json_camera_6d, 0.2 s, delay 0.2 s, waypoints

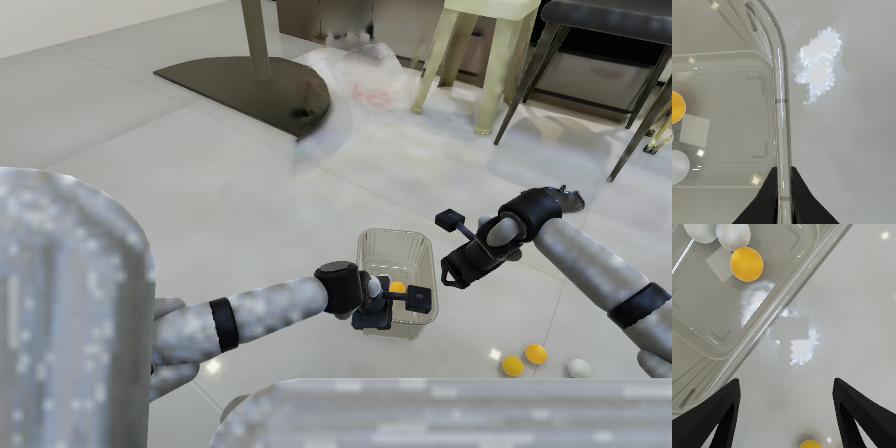R 253 106 698, -17 51 84, 85 -36 39, 59. L 96 198 679, 35 62 70, -15 78 -61, 7. Base. Camera 744, 0 -69 -72
{"right": {"position": [0.253, 0.106, 0.698], "rotation": [-0.506, -0.780, 0.368, 0.845, -0.364, 0.391], "gripper": 0.059}, "left": {"position": [0.096, 0.198, 0.679], "rotation": [0.926, -0.106, -0.362, -0.150, 0.777, -0.611], "gripper": 0.007}, "base": [0.000, 0.000, 0.000]}

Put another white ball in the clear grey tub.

{"right": {"position": [0.305, 0.134, 0.686], "rotation": [-0.459, -0.788, 0.410, 0.875, -0.321, 0.362], "gripper": 0.060}, "left": {"position": [0.095, 0.198, 0.679], "rotation": [0.927, -0.105, -0.360, -0.153, 0.771, -0.618], "gripper": 0.002}, "base": [0.000, 0.000, 0.000]}
